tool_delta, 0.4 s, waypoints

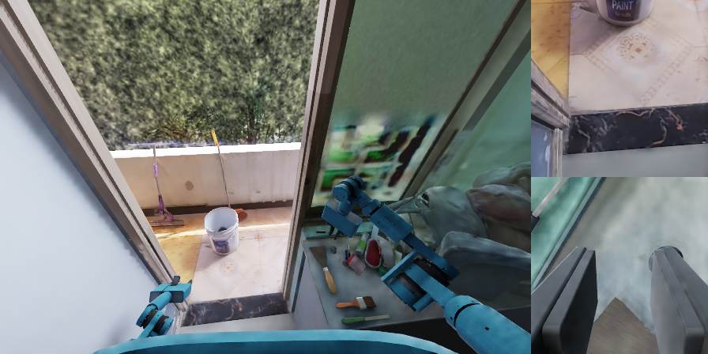R 303 676 521, -2 100 5, 65 5 -76, 20. L -427 956 448, -2 71 70, 100 2 2, 72. Base. Camera 742, 0 57 82, 100 1 0

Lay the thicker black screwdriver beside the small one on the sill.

R520560498497497447499 L500500500500500500500 B500500500
